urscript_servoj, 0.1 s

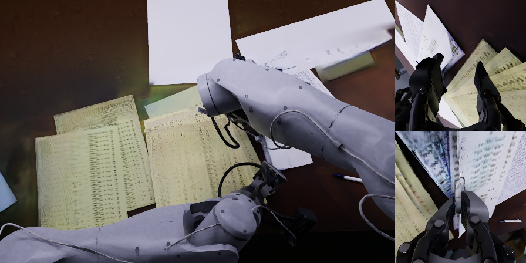R joints 13 -84 -37 -62 20 44 69, 496 -142 36, 7 -34 -94, 19 -92 35, 8. L joints 37 -80 -9 -100 97 -37 -53, 354 -149 40, 45 -49 -75, -57 49 -66, 39. Camera 246 11 834, 27 -1 -96, -4 -100 0
servoj([0.2262, -1.4587, -0.6497, -1.0864, 0.3464, 0.7598, 1.2053]) # right
rq_move(238) # right
servoj([0.6463, -1.4013, -0.1491, -1.7406, 1.6848, -0.6466, -0.9328]) # left
rq_move(172) # left

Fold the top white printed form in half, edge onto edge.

servoj([0.2202, -1.4608, -0.6496, -1.0760, 0.3471, 0.7589, 1.2001]) # right
rq_move(255) # right
servoj([0.6514, -1.3901, -0.1530, -1.7732, 1.6783, -0.6479, -0.9512]) # left
rq_move(171) # left
